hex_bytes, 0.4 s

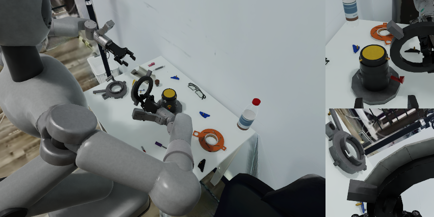R -98 721 639, -65 16 74, 27 -87 42, 21. L -166 631 815, 79 30 -54, -57 0 -82, 50. Camera 878, 0 78 63, 100 0 0

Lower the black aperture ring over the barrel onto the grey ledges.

7FE8D77A653477FA20FFF8008008008008008004A3
